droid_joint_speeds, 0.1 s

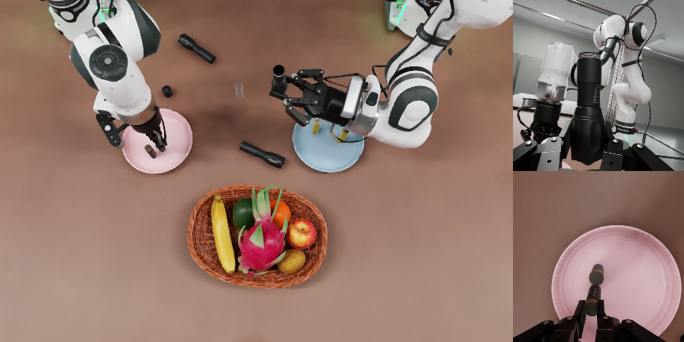R joints 21 12 12 -134 -4 146 92, 432 -245 91, 0 -2 -100, -83 -56 1, 17. L joints -4 28 -20 -128 -97 89 144, 384 68 274, -25 -94 24, -94 30 17, 38. Camera 856 33 1050, -33 -2 -94, 0 100 -2

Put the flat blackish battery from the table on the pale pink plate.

[0.01, 0.05, -0.01, 0.00, -0.02, 0.05, 0.02, 1.00, 0.00, 0.00, 0.00, 0.00, 0.00, 0.00, 0.00, 1.00]
